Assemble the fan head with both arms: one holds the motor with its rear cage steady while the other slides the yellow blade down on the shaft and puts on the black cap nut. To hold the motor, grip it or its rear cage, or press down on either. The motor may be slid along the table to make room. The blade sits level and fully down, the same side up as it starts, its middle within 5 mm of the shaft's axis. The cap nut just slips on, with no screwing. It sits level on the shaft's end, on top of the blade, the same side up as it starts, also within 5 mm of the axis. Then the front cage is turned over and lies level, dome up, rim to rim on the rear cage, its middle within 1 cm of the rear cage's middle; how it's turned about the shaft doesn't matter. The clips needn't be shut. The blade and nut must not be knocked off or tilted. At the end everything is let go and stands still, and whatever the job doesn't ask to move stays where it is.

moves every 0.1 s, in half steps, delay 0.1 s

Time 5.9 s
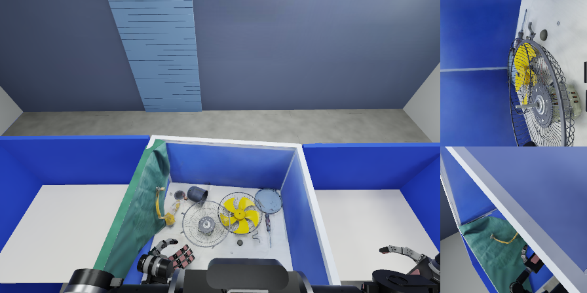C549 R654732302502583555418533454117e716714254 L444818342486538591423438514082e424778235

L489498501501494497500e498498492
hold
hold
hold
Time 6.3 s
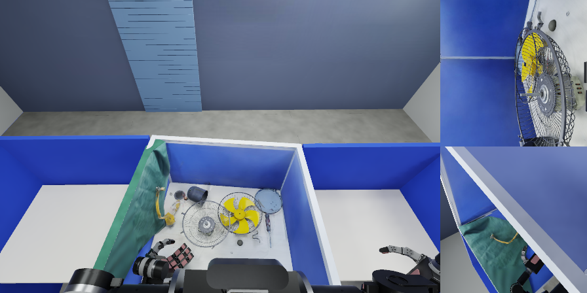C549 R654732302502583555418533454117e716714254 L442818343484538591422439512082e424778234

hold
L509508509e501502506
L531528529e505506522
L551546550e507510539
L559554557e507510548
L554550548e507508544
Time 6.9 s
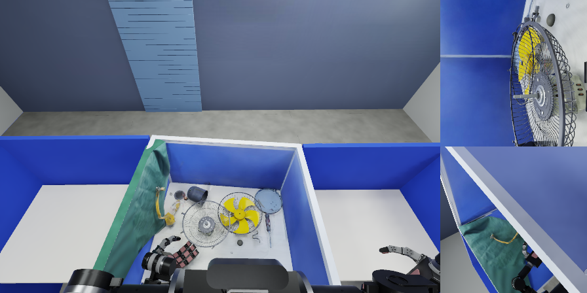C549 R654732302502583555418533454117e716714254 L452827352483538591422439511083e425780239

L536532531e504506529
L514510510e502502512
hold
hold
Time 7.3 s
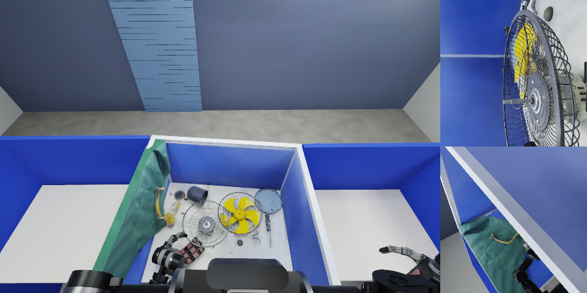C549 R654732302502583555418533454117e716714254 L456831356484538591422439512083e425780244

hold
hold
L500500500500500500477
L500500500500500500477
hold
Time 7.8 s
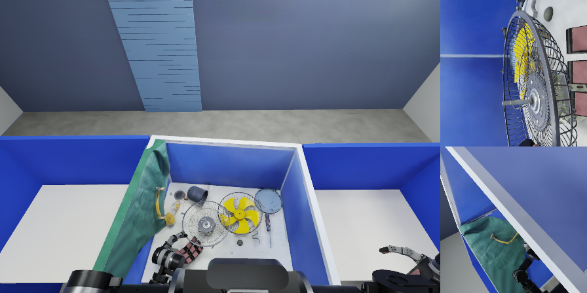C549 R654732302502583555418533454117e716714254 L456831356484538591422439512060e425780244

hold
hold
hold
hold
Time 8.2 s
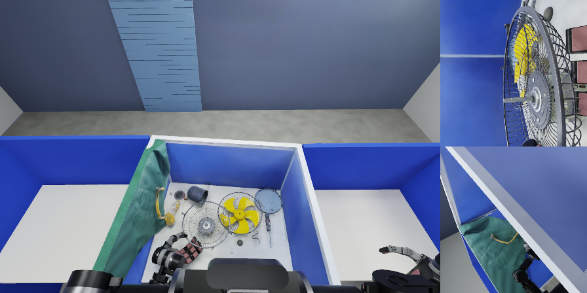C549 R654732302502583555418533454117e716713253 L456831356484538591422439512059e425780244

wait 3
R504498498e500494496
R512488496499504498500e501480481
R524476494499508498500e503458467
R535464493498508496500e504432455
R540454495496508493500e500408453
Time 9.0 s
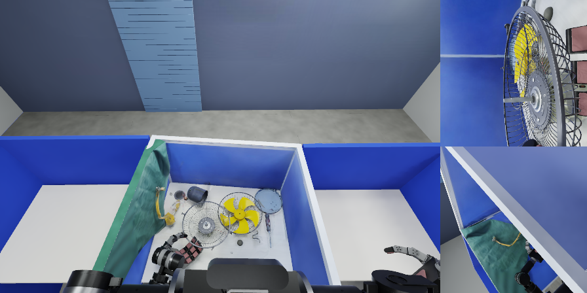C549 R658727301505584555416533457117e716704249 L456831356484538591422439512059e425780244

R540444499494506489500e497388463
R536434508494502485500e490374480
R526428520495498482500e483362502
R510430533495490482500e474364525
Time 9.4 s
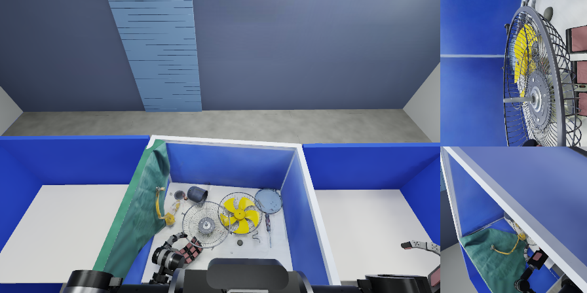C549 R666712303514584553420540456117e714679245 L456831356484538591422439512059e425780244

R499434546495486482500e467368549
R483448554492482484500e462384570
R471458556493478486500e459402582
R463472555492478489500e460424584
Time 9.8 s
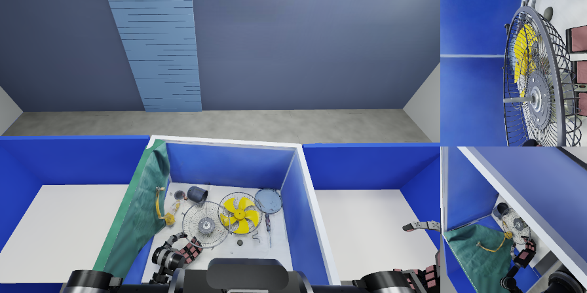C549 R662700314516584552432547444117e707655256 L456831356484538591422439512059e425780244

R462484549492480493500e463444580
R468492537494484497500e472464562
R480498522496490497500e482480539
R492500506e492492515
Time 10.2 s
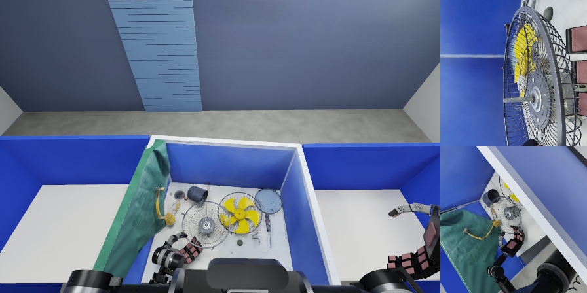C549 R656698323513586550442547434117e701645268 L456831356484538591422439512059e425780244

hold
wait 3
R497496506e496496505
R486490525501504502500e489488517
R473484548502508504500e479480533
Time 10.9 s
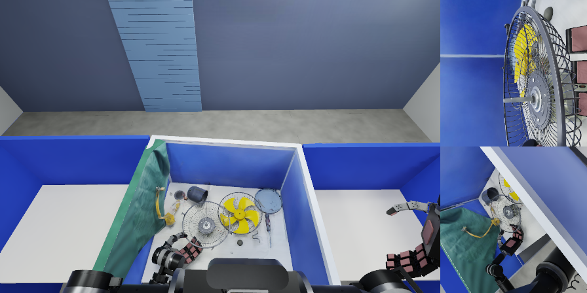C549 R654697325513586550441547435117e699643273 L456831356484538591422439512059e425780244

R457478570503508505500e468476551
R441476590505508509500e459474569
R426480609506510511500e449476583
R409484624504512512500e436480599
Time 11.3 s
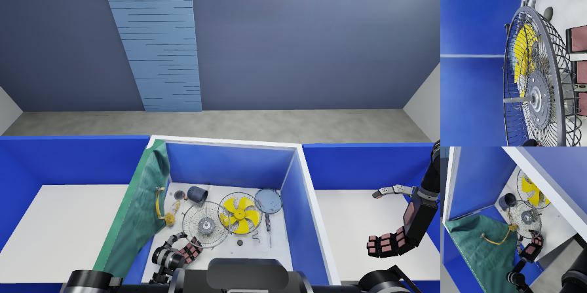C549 R641691345511585552433545441117e690638287 L456831356484538591422439512059e425780244

R390492634503512514500e425490611
R371506642501514520500e415506619
R356522643499514523500e406522623
R344538638497514524500e397540623
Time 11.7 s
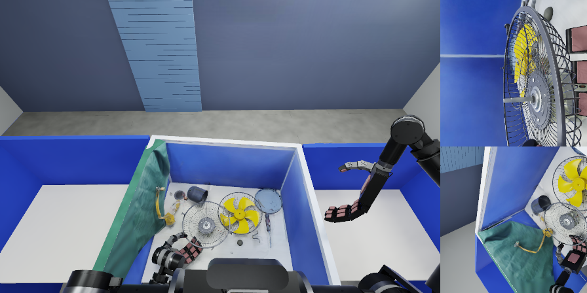C549 R614692376504585553421535450117e672640311 L456831356484538591422439512059e425780244

R331558631492516527500e390558618
R327578617488518529500e384576610
R331594599483520529500e384588594
R334606580481522528500e383598579
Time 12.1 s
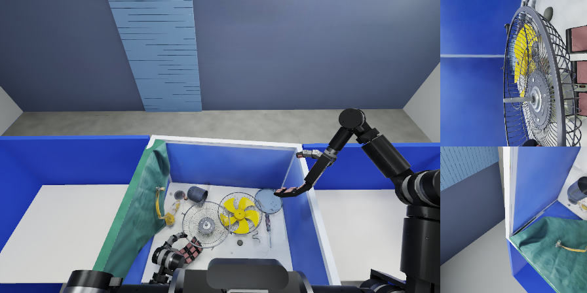C549 R577707403493588546409513461117e648654334 L456831356484538591422439512059e425780244

R344618563478524527500e386606562
R356628544474524525500e386608546
R371632525471524522500e391606530
R387628507472522519500e402598515
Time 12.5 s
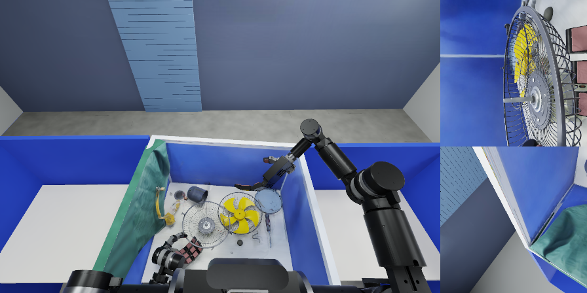C549 R546733415483593532403489480117e625675344 L456831356484538591422439512059e425780244

R401624493473520514500e416586503
R422610484474520511500e430572496
R440590480478516509500e449558493
R457568482484510504500e460542492
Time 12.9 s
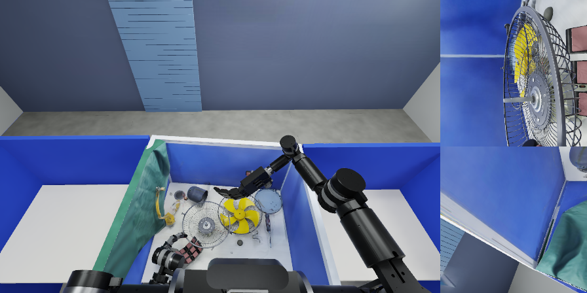C549 R528757413477596517403477498117e609690345 L456831356484538591422439512059e425780244

R478538489491506500500e477524494
R490514494e492512497
hold
hold
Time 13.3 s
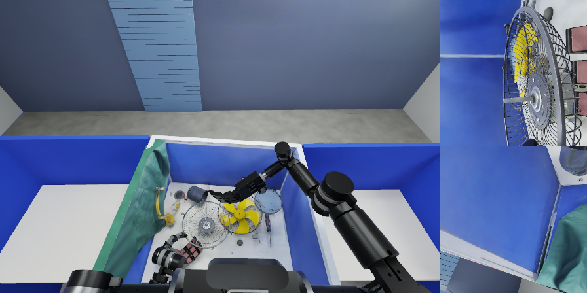C549 R525762411477596514403477502117e605694344 L456831356484538591422439512059e425780244

hold
hold
R500500500500500500474
R500500500500500500474
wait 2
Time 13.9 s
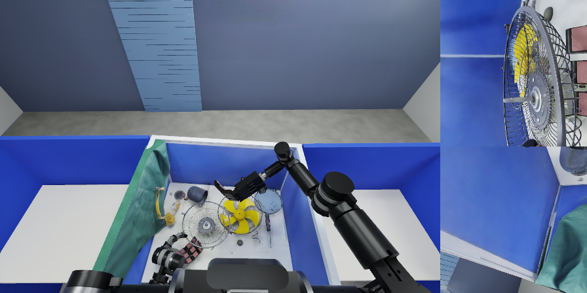C549 R525762411477596514403477502091e605694344 L456831356484538591422439512059e425780244

hold
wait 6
R493500504498502505500e497506499
R471502513495514521500e487524498
R450508526487528536500e472544490
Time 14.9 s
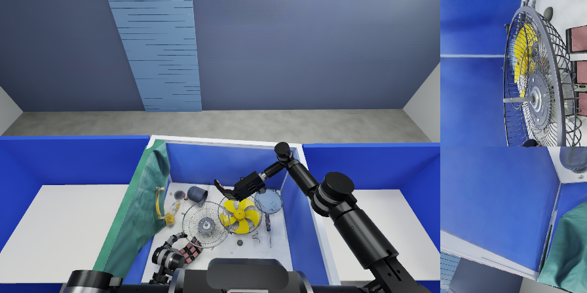C549 R522762413471595514405470507091e603698343 L456831356484538591422439512059e425780244

R447522537479542547500e470560486
R467550549473556552500e457572477
R495590547465568550500e450578470
R528640528458576540500e447574462
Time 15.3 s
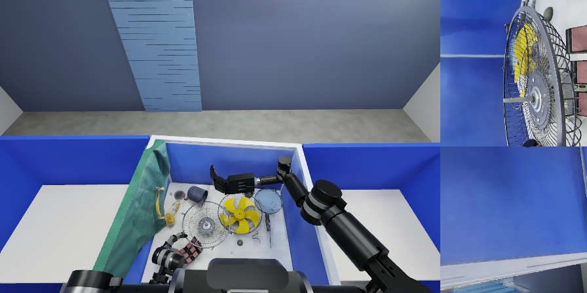C549 R515772424443581516435444551091e594711339 L456831356484538591422439512059e425780244

R553686493449578529500e446568456
R570716448444576518500e449562454
R574720403445566506500e455552456
R565698378448552500500e464542460
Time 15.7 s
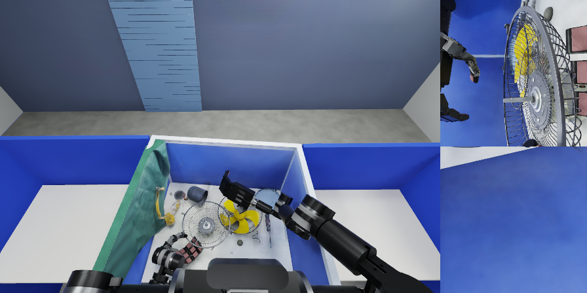C549 R530816415443580519486467593091e584724330 L456831356484538591422439512059e425780244

R549650382460538496500e474528471
R527586418476522497500e485514483
R507530469491508500500e495504494
R500506496
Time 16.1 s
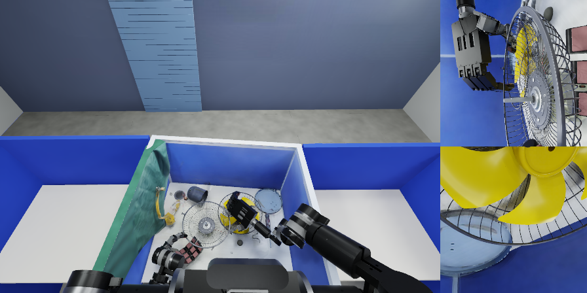C549 R537837398447584513504486599091e580730325 L456831356484538591422439512059e425780244

hold
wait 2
R506512503e502510495
R514540506499500498500e507540478
R510556497e509560466
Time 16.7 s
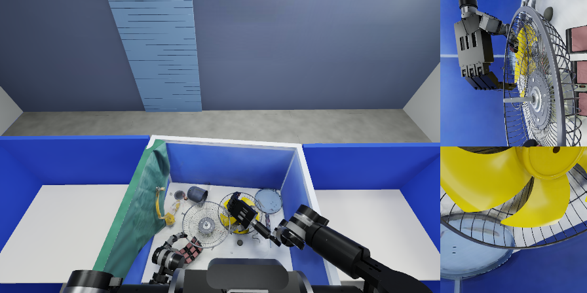C549 R539841399448584513504487599092e580733324 L456831356484538591422439512059e425780244

R498546488e508548471
R495520491e502520487
R498516496e504514491
R499508494
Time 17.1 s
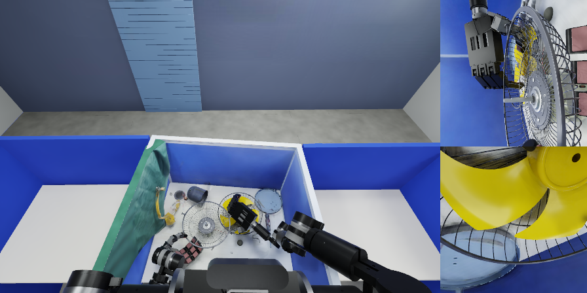C549 R539845398448584514504486599092e581740320 L456831356484538591422439512059e425780244

R501514493e505508497
R501504497
hold
hold
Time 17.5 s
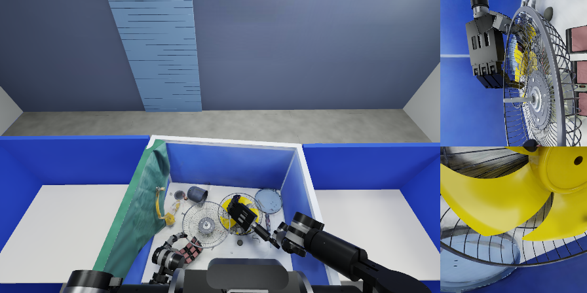C549 R539847397448584513503487599091e582740320 L456831356484538591422439512059e425780244

R500502500499500498460
R500502500499500498460
R500498500500500500493
R500496500500500500494
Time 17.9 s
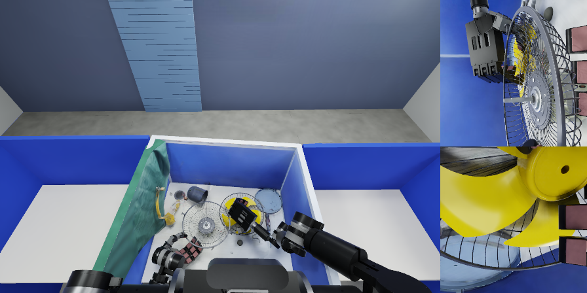C549 R539847397448584513503487599046e581740320 L456831356484538591422439512059e425780244

hold
hold
hold
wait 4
R513498502499502498500e500494504
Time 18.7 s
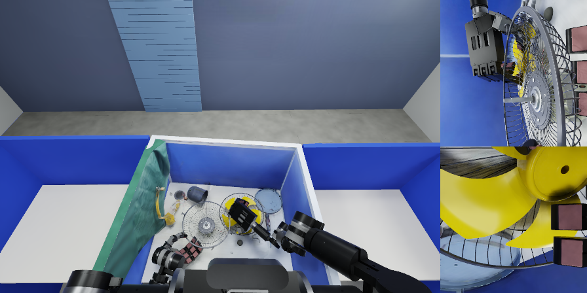C549 R539846397448585513503487599046e581738321 L456831356484538591422439512059e425780244

R533492507498504496500e498480513
R533490507497504495500e496476513
R515494503e499488507
hold
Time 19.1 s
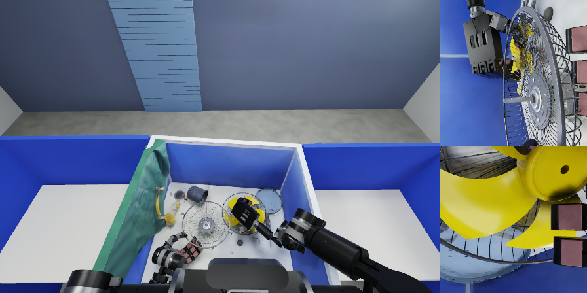C549 R544845398451586513505489599046e581735322 L456831356484538591422439512059e425780244

hold
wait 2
R499492503503506501500e499496503
R497470504506516503500e492478511
R493454499505522506500e489462517
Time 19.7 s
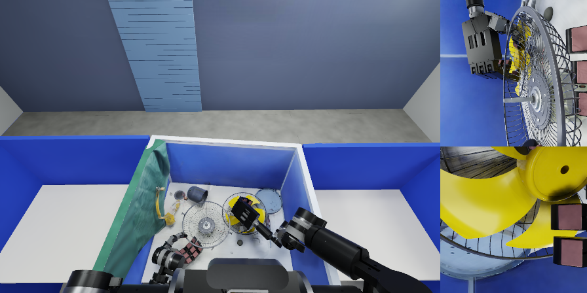C549 R544842399451586518511486598046e580733323 L456831356484538591422439512059e425780244

R492462497502518504500e490466514
R495484498499508503500e495484507
R497498499
hold
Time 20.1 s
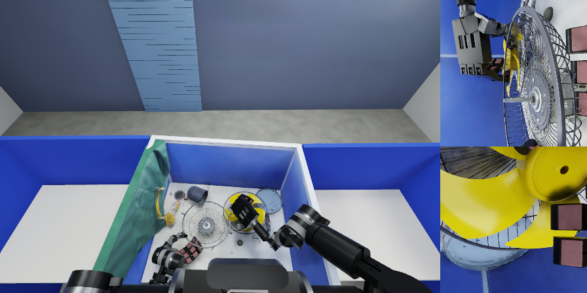C549 R543837399451584522519485597046e579729325 L456831356484538591422439512059e425780244

hold
hold
hold
hold
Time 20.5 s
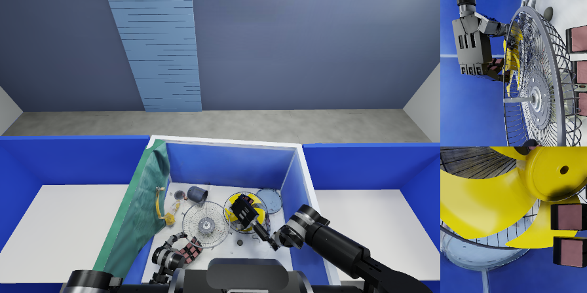C549 R543837398451584522519485597046e579727326 L456831356484538591422439512059e425780244

hold
R506496503e503492505
R521484514497502495500e508472520
R534466523494506492500e514444536
R534448525493508495500e519426544
R518432522491506496500e524412546
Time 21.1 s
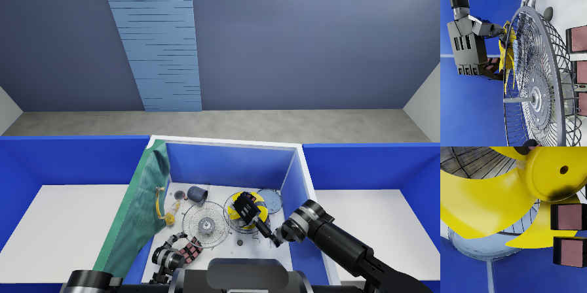C549 R549831402456587520522488597046e582718332 L456831356484538591422439512059e425780244

R496418513491502500500e527404542
R478412509493500504500e526408534
R471424504496498505500e523426522
R479448502e514454513
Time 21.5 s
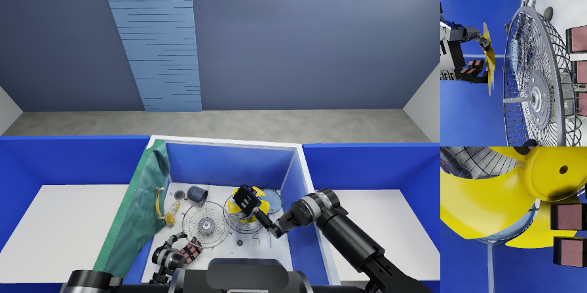C549 R545814403455588515521494598046e586702339 L456831356484538591422439512059e425780244

R492480502e505482504
hold
hold
hold
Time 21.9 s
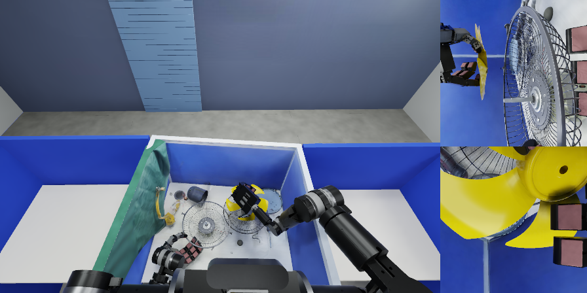C549 R544811404455588515521494598046e588697340 L456831356484538591422439512059e425781245

hold
L508502516500508500500e497506524
L528504549500524500500e493514573
L538500573500532500500e490514607
L525494561502524499500e492506588
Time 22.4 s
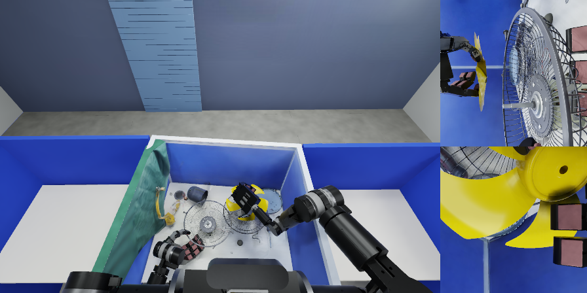C549 R544811404455588515521494598046e588697340 L462832364499539592425439525059e425782254

L507492530503510501500e497502538
L499498507
hold
hold
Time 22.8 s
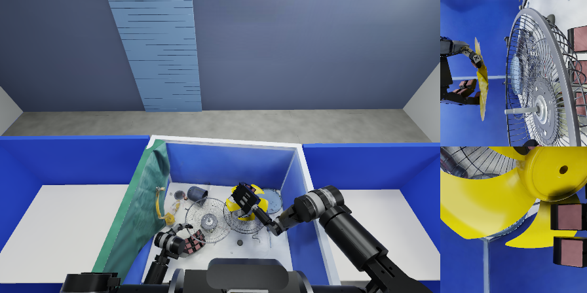C549 R544811404455588515521494598046e588697340 L463831368503538592426439527059e424783262

hold
L500500500500500500523
L500500500500500500523
L500500500500500500506
hold
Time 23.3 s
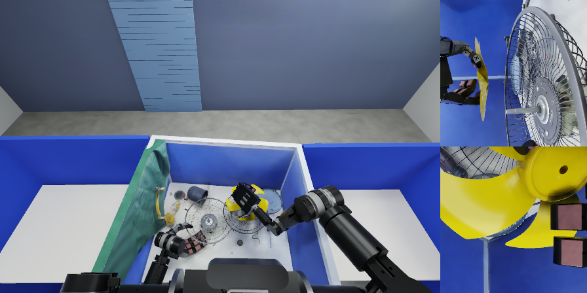C549 R544811404455588515521494598046e588697340 L463831368503538593426439527082e424782260

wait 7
L492500489499492498500e507498478
L472502467499476498500e517494442
L468504460498474501500e518492434
L486504478498490501500e508496469
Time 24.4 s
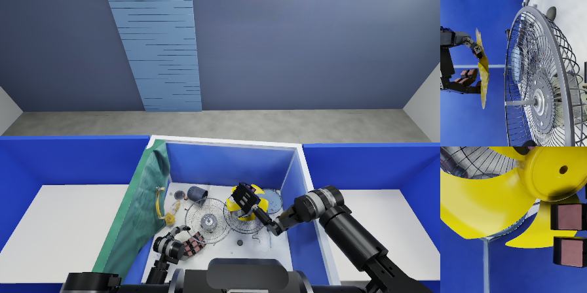C549 R544811404455588515521494598046e588697340 L458831363490538592423439517082e426782255

L500500496
hold
hold
hold
L500500500500500500472
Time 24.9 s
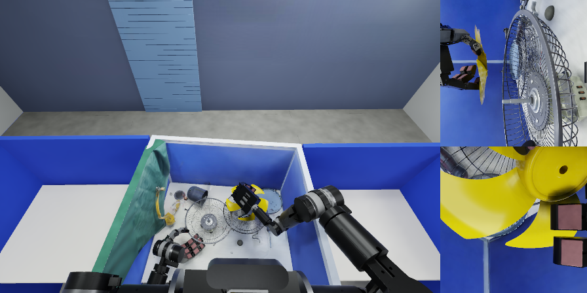C549 R544811404455588515521494598046e588697340 L458831362490539592423439517082e427782252

L500500500500500500472
hold
hold
hold
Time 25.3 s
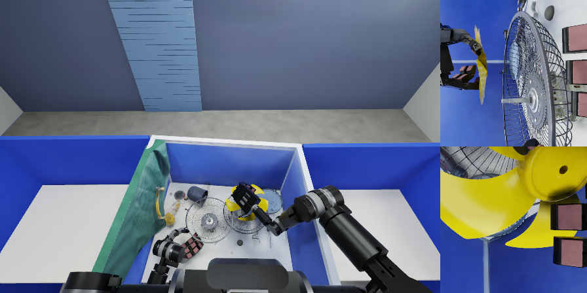C549 R544811404455588515521494598046e588697340 L458831362490539592423439517053e427782252

hold
hold
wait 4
L510502520500510500500e496504527
L530502554500526500500e491506582
